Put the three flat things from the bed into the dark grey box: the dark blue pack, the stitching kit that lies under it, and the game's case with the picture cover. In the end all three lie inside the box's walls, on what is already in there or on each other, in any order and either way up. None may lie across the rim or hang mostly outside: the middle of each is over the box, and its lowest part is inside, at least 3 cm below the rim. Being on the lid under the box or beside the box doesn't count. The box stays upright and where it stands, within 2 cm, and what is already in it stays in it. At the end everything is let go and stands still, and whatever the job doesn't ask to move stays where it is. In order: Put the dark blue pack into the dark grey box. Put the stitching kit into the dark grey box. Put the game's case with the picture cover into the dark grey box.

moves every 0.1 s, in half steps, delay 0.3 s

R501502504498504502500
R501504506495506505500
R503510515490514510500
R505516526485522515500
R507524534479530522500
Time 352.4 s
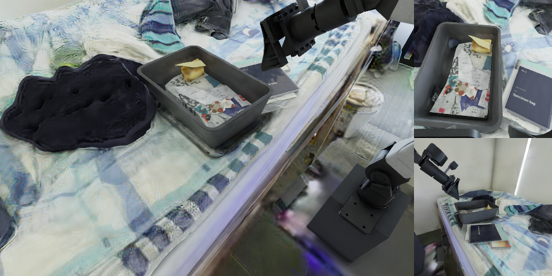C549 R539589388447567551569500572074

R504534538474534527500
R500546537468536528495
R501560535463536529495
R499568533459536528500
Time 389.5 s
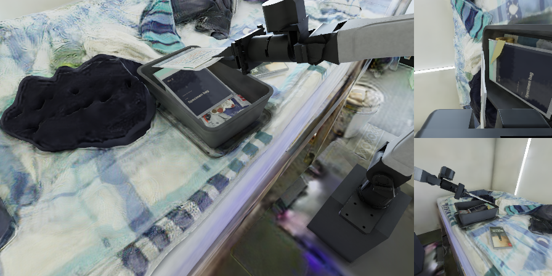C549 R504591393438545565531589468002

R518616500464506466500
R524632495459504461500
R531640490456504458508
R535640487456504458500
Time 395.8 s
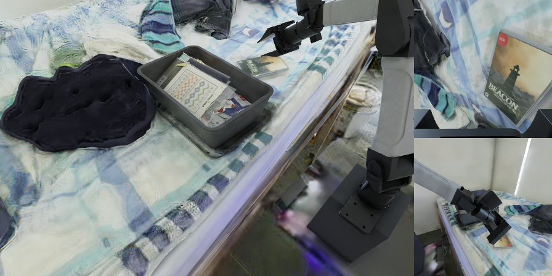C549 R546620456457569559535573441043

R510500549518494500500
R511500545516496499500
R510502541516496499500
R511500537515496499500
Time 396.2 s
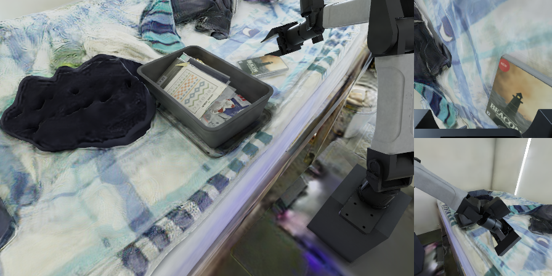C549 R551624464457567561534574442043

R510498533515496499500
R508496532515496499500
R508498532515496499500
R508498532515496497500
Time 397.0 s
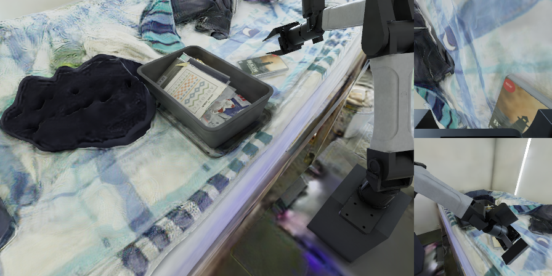C549 R554626470456565562532576444043

R501496516511498498500
R503496517511498496500
R503496513509498498500
R502496511507498497500
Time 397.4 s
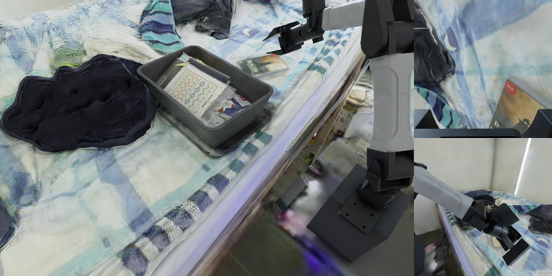C549 R554626471456564563533577445043

R503496507
R501496504
hold
hold
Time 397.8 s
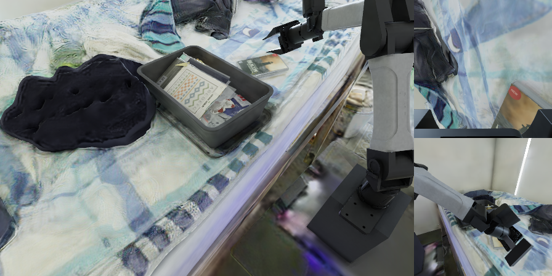C549 R554626472456562564534578448043

hold
R500504498
R500504498
hold
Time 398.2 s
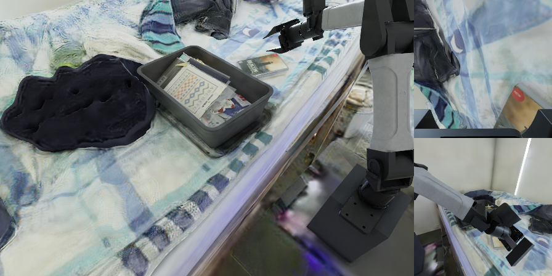C549 R554625473456562565534579449043

hold
R500504498
hold
R500512498
R500520498
R498542500
R498562502
R498570498
R500572492
R511552476
R523532466
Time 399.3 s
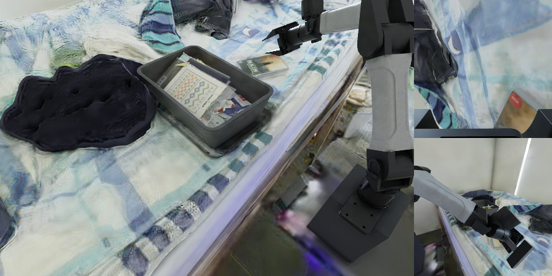C549 R554629474456561566534579449043

R544534444
R563532423489504496500
R578532408485504495500
R583532405483504492500
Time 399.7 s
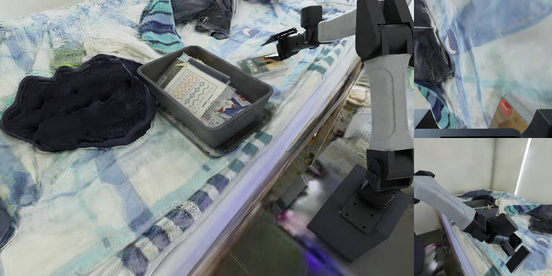C549 R554633474453557568533582454043

R583530407486504491500
R579530404486502491500
R578530402486502491500
R578532402485502493500
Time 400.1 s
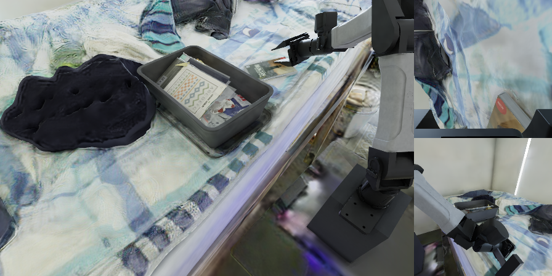C549 R563633465452555568531583454042

R568530408485502493500
R561528413485500493500
R541506429489500496500
R529484441492500498500
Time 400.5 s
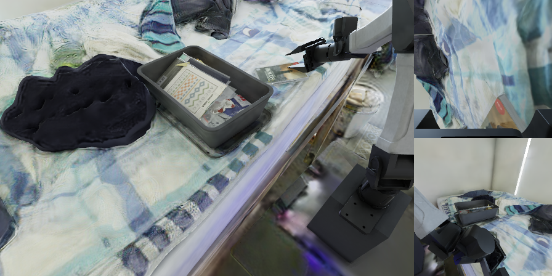C549 R574632455453555569531584455042

R522462445496496501500
R515438446501490504500
R520438433507474508500
R525448417508462510500
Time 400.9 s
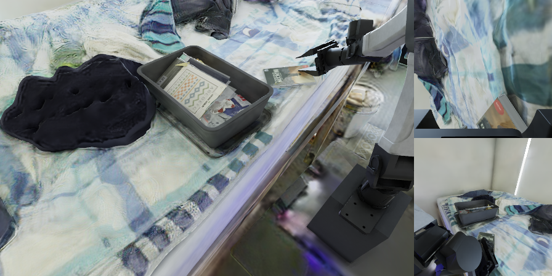C549 R582630449454555569531583454043

R533468403504450509500
R532482394502444509500
R523488401506444511500
R515498409508446512500
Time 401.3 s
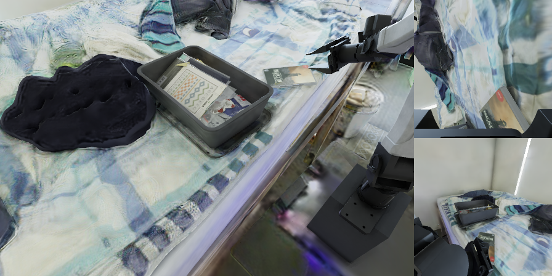C549 R588625443446551567532586460043

R503532425505458517500
R495552438502470519500
R487544452503480517500
R487534465505488515500
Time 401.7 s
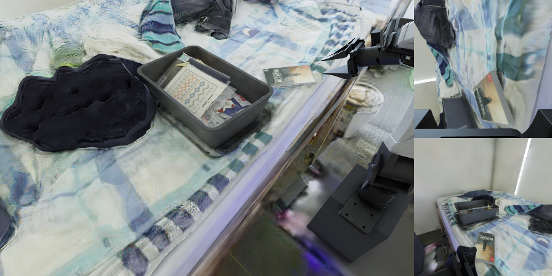C549 R596623433431547556538588473043

R490528471505492513500
R492530478504496511500
R495528483504498509500
R495522485505498507500
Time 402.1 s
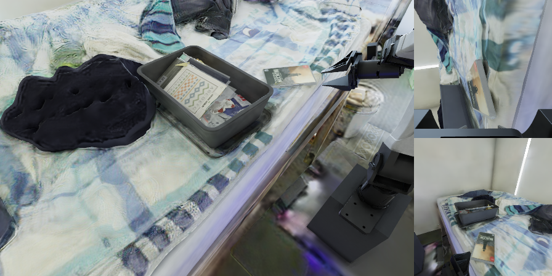C549 R596631428423541549534591477043

R494516489505498507500
R496516489505498507500
R495518487503498507500
R495520485503498507500
